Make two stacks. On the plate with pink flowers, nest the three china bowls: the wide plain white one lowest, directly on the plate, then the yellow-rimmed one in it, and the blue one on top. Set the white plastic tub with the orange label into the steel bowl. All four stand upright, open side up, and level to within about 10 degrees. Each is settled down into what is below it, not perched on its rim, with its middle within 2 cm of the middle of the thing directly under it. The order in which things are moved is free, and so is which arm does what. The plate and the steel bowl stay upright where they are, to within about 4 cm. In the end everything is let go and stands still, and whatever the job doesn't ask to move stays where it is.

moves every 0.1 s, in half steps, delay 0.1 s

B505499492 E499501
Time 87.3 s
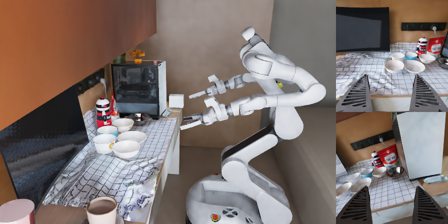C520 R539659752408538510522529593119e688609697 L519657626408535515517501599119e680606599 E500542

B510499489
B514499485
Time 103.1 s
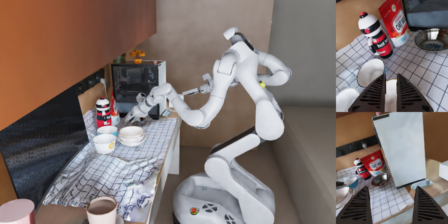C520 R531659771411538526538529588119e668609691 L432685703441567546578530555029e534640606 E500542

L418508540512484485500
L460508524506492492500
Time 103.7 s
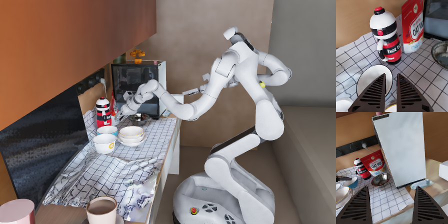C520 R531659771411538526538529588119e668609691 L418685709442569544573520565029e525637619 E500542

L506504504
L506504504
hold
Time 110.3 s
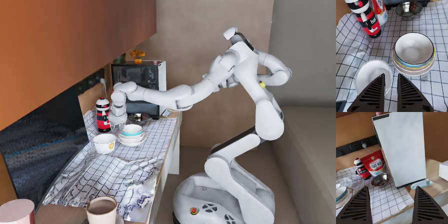C520 R531659771411538526538529588119e668609691 L425683660484585551598518502033e517599585 E500542

L501504496
hold
hold
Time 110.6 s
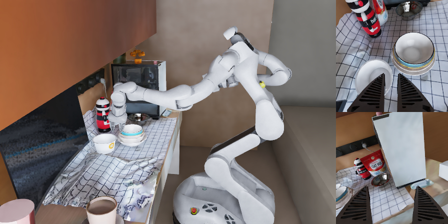C520 R531659771411538526538529588119e668609691 L425683659483585551598518502033e517599585 E500542

hold
L496524508
L492548515
L489558516
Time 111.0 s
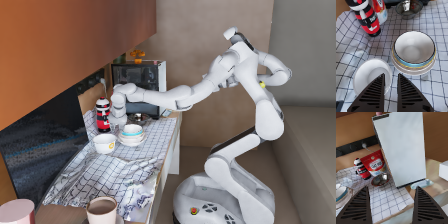C520 R531659771411538526538529588119e668609691 L425687660484585551598517502033e517601586 E500542

L488558515e481508525
L488544508e484500520
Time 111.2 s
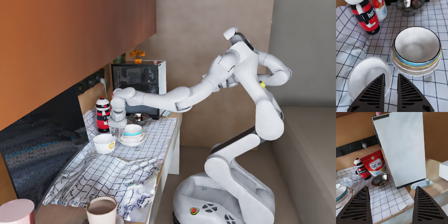C520 R531659771411538526538529588119e668609691 L424694661484585550599517502033e515602588 E500542

L484520503
L491508503500500500467
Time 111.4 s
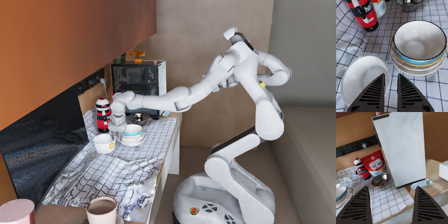C520 R531659771411538526538529588119e668609691 L423698662484585550598517502033e514603590 E500542

L497502503498500501467
L496496501499500503487
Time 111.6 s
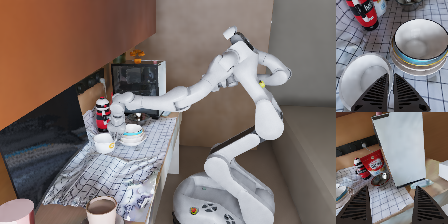C520 R531659771411538526538529588119e668609691 L423699662484585550599517502012e514603591 E500542

L497498499500500500491
L499500496500500500491
